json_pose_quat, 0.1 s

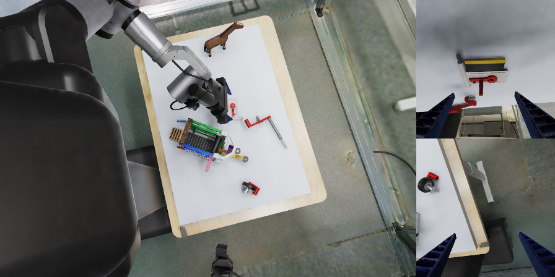R 201 -292 153, 24 15 -96, -28 -94 -21, 103. L 358 206 51, 42 -10 -90, 21 98 -1, 97. Camera 211 -50 995, 4 16 -99, 97 -24 0
{"right": {"position": [0.201, -0.292, 0.153], "rotation": [0.093, -0.978, 0.151, -0.110], "gripper": 0.103}, "left": {"position": [0.358, 0.206, 0.051], "rotation": [0.218, 0.101, 0.970, -0.030], "gripper": 0.097}}

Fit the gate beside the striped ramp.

{"left": {"position": [0.357, 0.207, 0.048], "rotation": [0.217, 0.100, 0.971, -0.030], "gripper": 0.098}}
